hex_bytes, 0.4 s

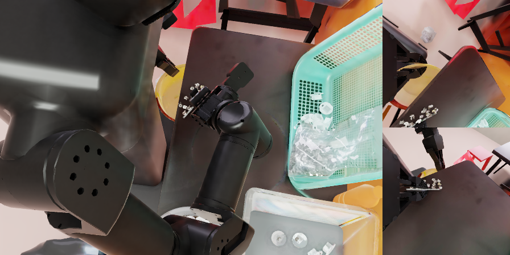R 18 974 401, -19 89 41, 70 42 -58, 3. L -55 1050 543, 52 85 -7, 43 -33 -84, 7. Camera 990, 0 95 32, 100 0 0

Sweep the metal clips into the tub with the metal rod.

7DF6B4896800800800FFF800800800800800800FFF
